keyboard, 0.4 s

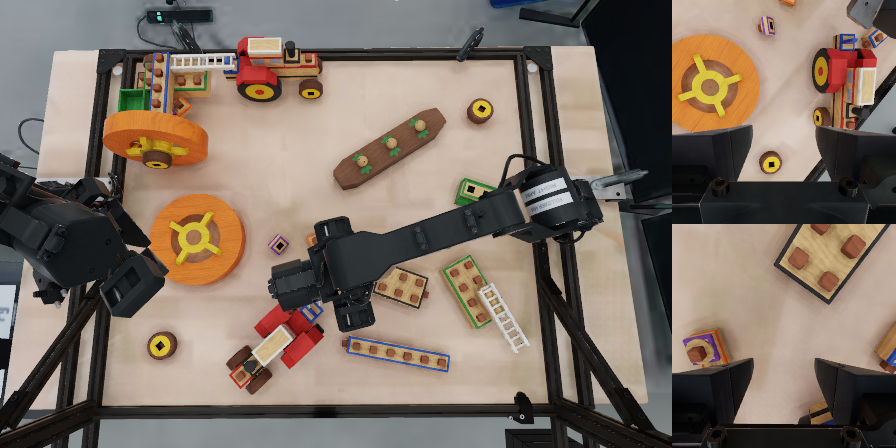R 13 737 51, -2 100 1, 24 1 -97, 54. L -246 526 62, 29 95 -12, 63 -28 -72, 51. Camera 805, 0 98 20, 100 0 0

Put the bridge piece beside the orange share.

R> d37 s71 e11 l1
